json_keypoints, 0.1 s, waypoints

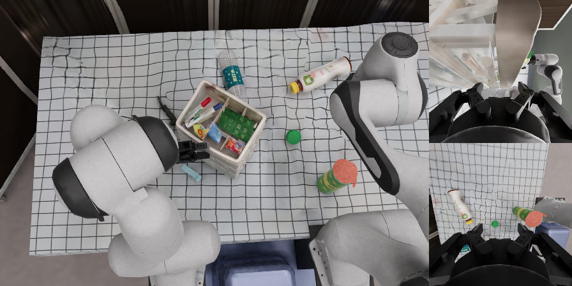R 321 -245 297, -5 -1 -100, -100 -3 5, 85. L 270 138 193, 4 -100 0, 0 0 100, 85. Camera -61 141 1352, 29 -2 -96, -6 -100 0
{"right": {"points": [326.9, -244.1, 417.3, 373.8, -244.0, 295.0, 269.0, -246.9, 299.8]}, "left": {"points": [264.9, 258.0, 193.6, 269.8, 137.9, 245.5, 270.0, 138.4, 140.6]}}

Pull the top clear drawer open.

{"left": {"points": [271.5, 257.5, 201.6, 278.0, 137.4, 253.5, 277.7, 137.9, 148.6]}}
